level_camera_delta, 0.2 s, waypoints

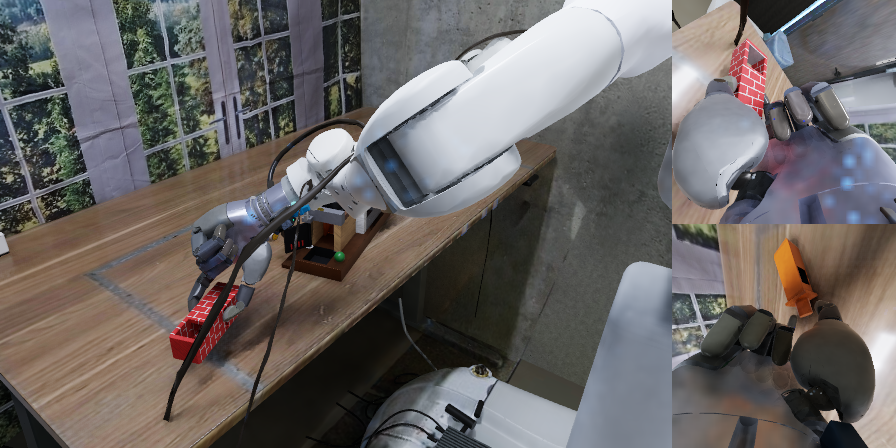R 213 512 1408, 5 74 67, 100 0 -7, 35, tips -71 -137 230, -68 -182 230, -38 -144 129, -10 -143 128, 2 -156 117. L -180 466 601, -27 51 -82, -95 0 32, 40, tips -66 139 223, -67 191 224, -30 148 125, -9 148 127, 6 160 114. Camera 550, 0 48 88, 100 0 0

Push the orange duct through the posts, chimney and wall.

R498516510500501501499i500500500m500500500 L501499500500499501485i500500500
